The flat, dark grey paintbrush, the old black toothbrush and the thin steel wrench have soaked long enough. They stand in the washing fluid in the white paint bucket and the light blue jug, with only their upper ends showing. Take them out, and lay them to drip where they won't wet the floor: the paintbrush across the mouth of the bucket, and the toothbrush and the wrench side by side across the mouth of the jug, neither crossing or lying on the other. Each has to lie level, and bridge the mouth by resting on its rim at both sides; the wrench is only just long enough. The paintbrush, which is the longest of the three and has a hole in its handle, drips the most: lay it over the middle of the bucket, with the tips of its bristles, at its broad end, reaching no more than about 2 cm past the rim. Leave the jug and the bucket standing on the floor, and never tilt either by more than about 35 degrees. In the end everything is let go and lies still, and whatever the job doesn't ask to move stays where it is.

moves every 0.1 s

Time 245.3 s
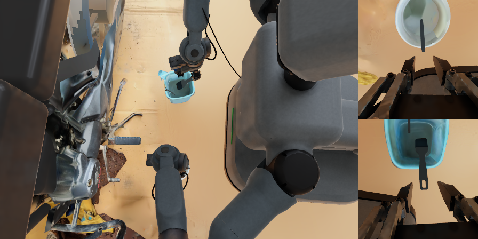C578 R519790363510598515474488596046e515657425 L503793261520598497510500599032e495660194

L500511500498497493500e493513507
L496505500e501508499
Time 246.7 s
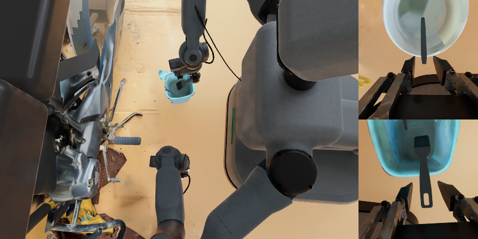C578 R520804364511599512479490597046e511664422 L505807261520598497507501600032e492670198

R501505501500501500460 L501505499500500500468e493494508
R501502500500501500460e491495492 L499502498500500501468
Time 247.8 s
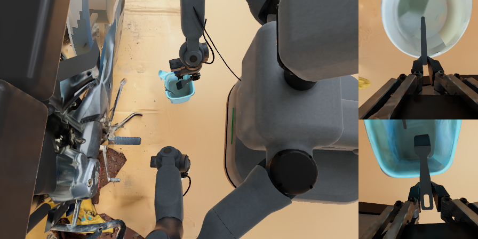C578 R520804364511599512479490597020e509662421 L505807260520598497507501600010e491668199

R511475500499497502490 L505475499500501501491
R516458497497493503490 L507458499500504503491
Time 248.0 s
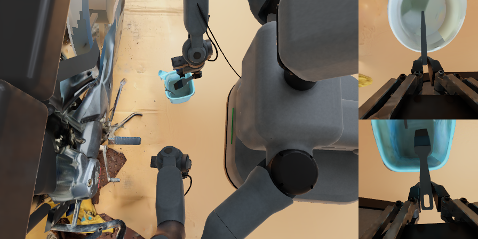C578 R522798365508599512476490597020e513658424 L506801260518598496509502600010e493664196

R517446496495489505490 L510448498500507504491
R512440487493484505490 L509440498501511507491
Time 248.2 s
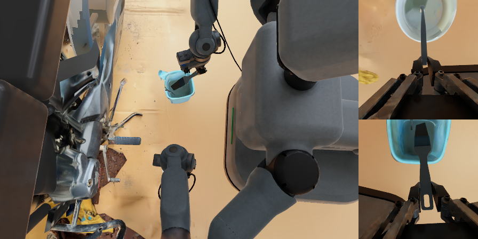C578 R524787365504600509467493594020e520650428 L507790259514599495514503599008e497658192

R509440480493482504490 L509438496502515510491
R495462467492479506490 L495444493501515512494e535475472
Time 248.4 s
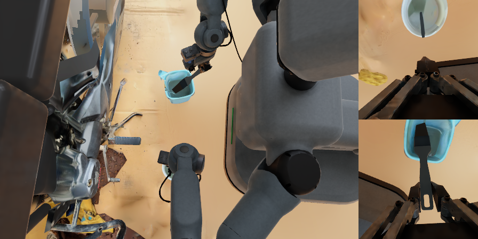C578 R525778362501600506458495591020e526644431 L507781258508600495522503598000e501652188

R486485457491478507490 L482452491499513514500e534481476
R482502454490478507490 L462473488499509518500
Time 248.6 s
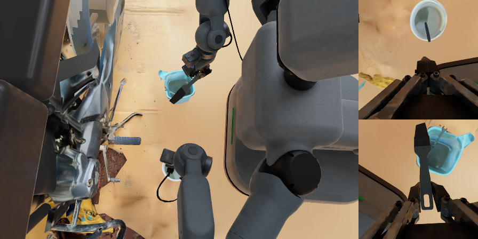C578 R521775352493600497441499580020e523643429 L501770255494600494532508595000e508649183

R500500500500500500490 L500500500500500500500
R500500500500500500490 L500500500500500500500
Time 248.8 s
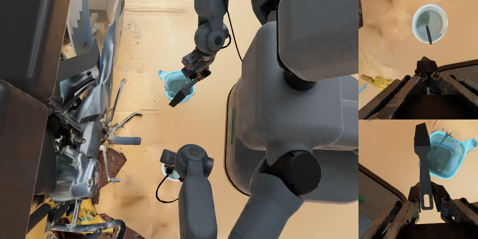C578 R521775352493600497440498580020e522643428 L501770255494600494532508595000e510648182

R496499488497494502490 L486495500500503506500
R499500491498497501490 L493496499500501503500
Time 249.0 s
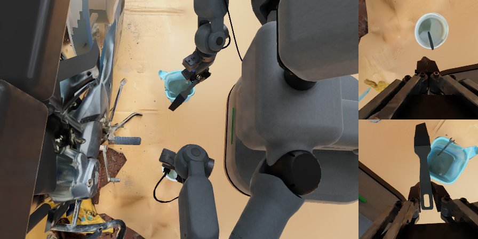C578 R520775349492600494437499578020e521644428 L498768255490599494533509594000e511648181

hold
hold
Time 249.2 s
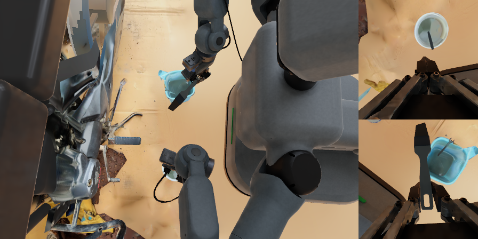C578 R520775350492599494437499578020e521644428 L498768255490599494533509594000e510648181

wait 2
L500509502502496496500
L500519505503493492500
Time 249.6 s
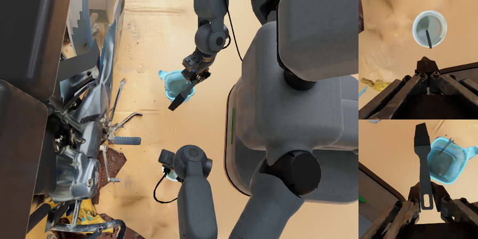C578 R520775350492599494437499578020e521644428 L499771256494600496530506595000e510649182

L497531504504488488500
L497538503505484485500
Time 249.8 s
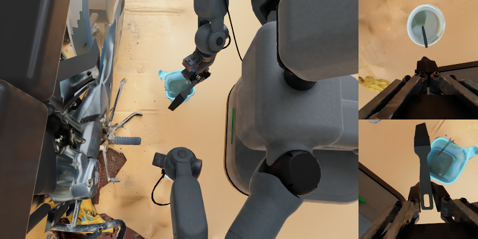C578 R520775350491599494437499578020e521644428 L500778257505600499522500598000e507651183

L497541500504482485532
L498540501502481485532
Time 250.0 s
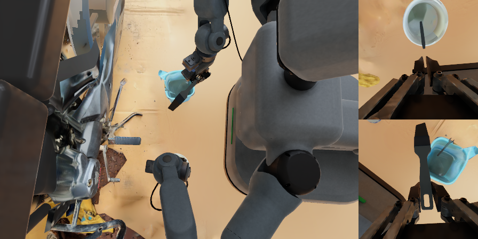C578 R520775350491599494437499578020e521644428 L501786258516599504508495600015e504655185

L501536502501485488525
L501533501501489491508
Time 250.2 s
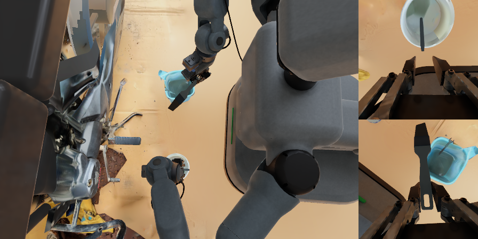C578 R520775350491599494437499578020e521644428 L501791258522597506500494600030e501658187

L502519500501494495500
L499507499
